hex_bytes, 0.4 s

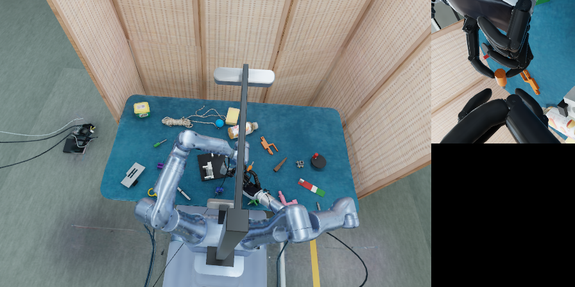R 180 1126 456, 15 -26 95, -53 79 30, 14, tips -28 100 106, -50 112 131, -52 87 95, -55 85 65, -70 83 53. L 150 1109 459, 84 48 27, -55 77 32, 31, tips 22 99 117, 44 120 138, 38 76 82, 48 74 63, 62 70 51. Camera 1297, 2 88 47, 100 -2 0

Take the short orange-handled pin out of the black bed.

800800800800800800FFF8008008008008008008008008008008008008008008007FC7F788B800800800AF1800800800800800800800800800800800800800800800
